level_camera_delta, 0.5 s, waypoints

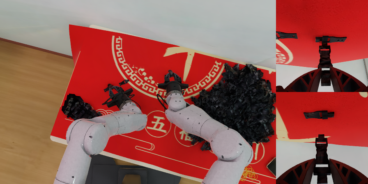R 176 1146 364, 2 57 82, -100 1 2, 22. L -132 1183 296, -48 57 67, -81 0 -58, 22. Camera 1255, 0 97 23, 100 0 0

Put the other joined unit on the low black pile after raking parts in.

R500500500500500500478 L504470495500500500478
